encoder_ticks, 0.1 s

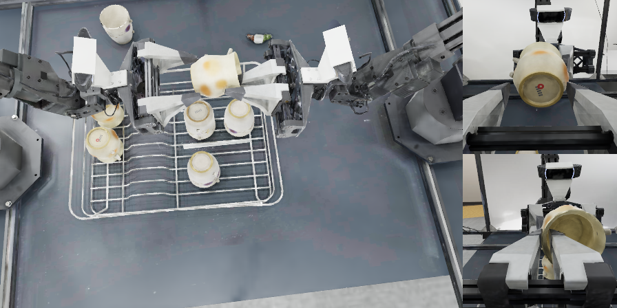R joints 1 -3 55 4 -64 -3, -10 -34 268, 1 98 19, 100 -1 0, 6. L joints 5 0 52 9 -62 -4, 21 26 252, -2 -98 18, -100 2 0, 61. Camera -298 -9 794, 33 -2 -94, -11 -99 -2
2062,2011,2678,2097,1315,2015,6,2108,2046,2643,2150,1338,1999,61

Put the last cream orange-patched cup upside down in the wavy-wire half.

2062,2010,2679,2097,1316,2017,0,2111,2044,2642,2160,1339,1994,21
